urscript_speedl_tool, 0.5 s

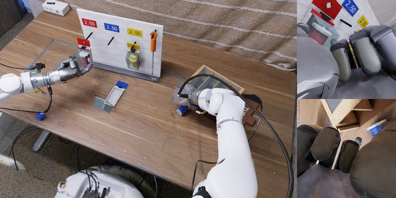R 160 842 533, 29 91 31, 72 0 -69, 46, tips -17 -138 238, -14 -190 237, 4 -138 136, 28 -137 128, 37 -151 114. L -285 730 689, 31 -21 93, 95 0 -31, 48, tips -59 140 223, -57 198 224, -24 140 125, -1 144 121, 16 150 113. Camera 901, 0 84 55, 100 0 0

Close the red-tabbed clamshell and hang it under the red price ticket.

speedl(in_tool([0.000, 0.000, 0.000, 0.00, 0.00, 0.00]), a=5) # right
rq_move(124) # right
set_thumb([0.000, 0.000, 0.000]) # right
set_index([0.000, 0.000, 0.000]) # right
set_middle([0.000, 0.000, 0.000]) # right
set_ring([0.000, 0.000, 0.000]) # right
set_little([0.000, 0.000, 0.000]) # right
speedl(in_tool([-0.015, 0.004, 0.042, 0.02, 0.00, 0.00]), a=5) # left
rq_move(165) # left
set_thumb([0.000, 0.000, 0.000]) # left
set_index([0.000, 0.000, 0.000]) # left
set_middle([0.000, 0.000, 0.000]) # left
set_ring([0.000, 0.000, 0.000]) # left
set_little([0.000, 0.000, 0.000]) # left
